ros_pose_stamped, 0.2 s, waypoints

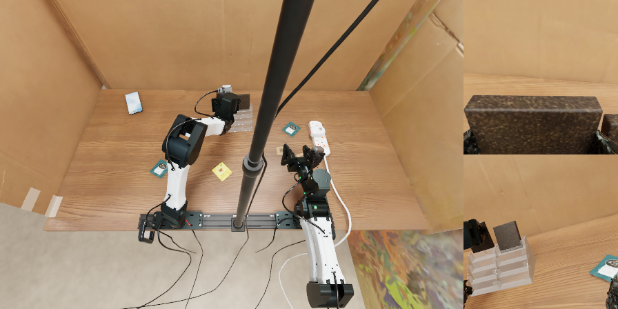R 242 -220 202, 99 15 -3, 13 -93 -35, 86. L 544 64 156, 94 7 -34, 8 -100 1, 68. Camera -170 41 899, 48 -1 -88, -1 -100 1
right_pose: {position: {x: 0.2423, y: -0.2201, z: 0.2022}, orientation: {x: -0.713, y: 0.073, z: -0.674, w: 0.175}}
right_gripper: {position: 0.0856}
left_pose: {position: {x: 0.5445, y: 0.0642, z: 0.1557}, orientation: {x: -0.817, y: -0.033, z: -0.575, w: 0.020}}
left_gripper: {position: 0.0680}

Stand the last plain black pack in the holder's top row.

right_pose: {position: {x: 0.2423, y: -0.2201, z: 0.2026}, orientation: {x: -0.713, y: 0.073, z: -0.675, w: 0.175}}
left_pose: {position: {x: 0.5453, y: 0.0662, z: 0.1472}, orientation: {x: -0.821, y: -0.032, z: -0.570, w: 0.023}}
left_gripper: {position: 0.0614}
